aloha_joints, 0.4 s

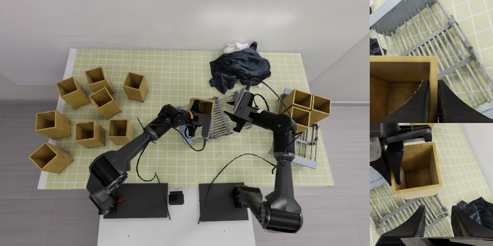R joints -10 70 -69 44 65 -96, 313 -210 293, 56 51 -66, 83 -35 43, 30. L joints -46 108 -100 -19 50 67, 304 -121 204, 24 -57 -78, -90 18 -41, 6. Camera 3 0 982, 35 -5 -94, -4 -100 4
[-0.802, 1.883, -1.738, -0.324, 0.875, 1.166, 0.06, -0.167, 1.216, -1.208, 0.764, 1.130, -1.680, 0.30]

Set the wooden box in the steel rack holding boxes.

[-0.820, 1.853, -1.716, -0.366, 0.864, 1.260, 0.00, -0.099, 1.251, -1.201, 0.777, 1.079, -1.716, 0.30]
